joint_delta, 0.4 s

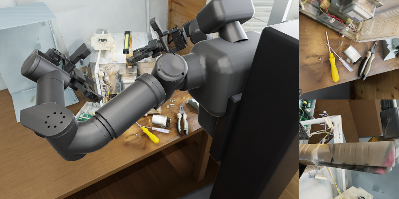R joints -42 -9 37 -119 -42 72 4, 461 190 319, 37 83 -42, 91 -41 -1, 30. L joints 56 67 65 -118 29 12 -89, 287 374 284, 5 -64 -77, -100 -7 -1, 108. Camera -489 473 870, 72 -29 -63, -38 -93 0

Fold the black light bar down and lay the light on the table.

R427426591521539308565470 L469548539511644706489481
